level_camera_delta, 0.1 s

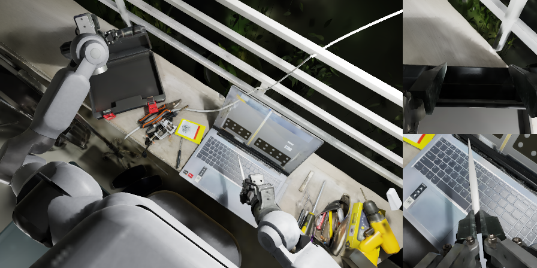R 151 971 106, -13 86 50, 98 2 21, 8. L -354 860 613, -20 70 68, 96 0 28, 68. Camera 1122, 0 96 27, 100 0 0

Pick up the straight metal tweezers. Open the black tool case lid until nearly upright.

R478494544502477498492 L488496536491499497506
